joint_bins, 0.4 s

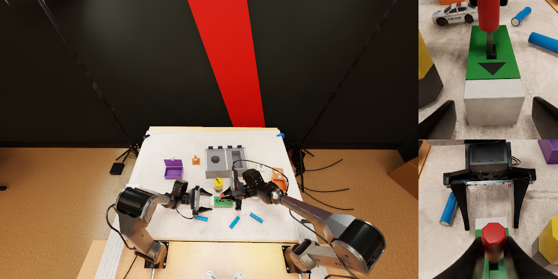R joints 36 82 -37 11 -41 -46, 221 1 99, 1 81 -59, 100 -1 0, 17. L joints -17 102 -21 -19 60 46, 219 70 24, 1 -91 -41, -100 -1 0, 65. Camera -68 43 876, 63 4 -77, 2 -100 -3

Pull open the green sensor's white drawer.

128 128 128 128 128 128 0 128 128 128 128 128 128 25
